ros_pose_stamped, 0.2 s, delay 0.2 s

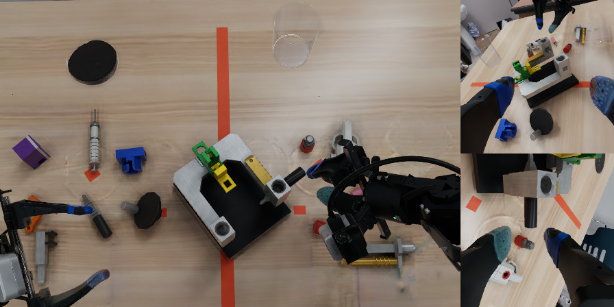R 309 -130 105, 36 64 -68, 58 42 70, 32. L 223 148 197, 27 -95 -16, -93 -21 -30, 69. Camera 129 -4 816, 30 -1 -95, -4 -100 0
right_pose: {position: {x: 0.3088, y: -0.1300, z: 0.1053}, orientation: {x: 0.366, y: 0.841, z: 0.396, w: 0.042}}
right_gripper: {position: 0.0316}
left_pose: {position: {x: 0.2233, y: 0.1479, z: 0.1967}, orientation: {x: 0.527, y: -0.548, z: 0.573, w: 0.306}}
left_gripper: {position: 0.0687}

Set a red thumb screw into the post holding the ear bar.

right_pose: {position: {x: 0.3033, y: -0.1325, z: 0.1011}, orientation: {x: 0.422, y: 0.827, z: 0.370, w: 0.028}}
right_gripper: {position: 0.0331}
left_pose: {position: {x: 0.2231, y: 0.1478, z: 0.1966}, orientation: {x: 0.527, y: -0.548, z: 0.573, w: 0.306}}
left_gripper: {position: 0.0700}
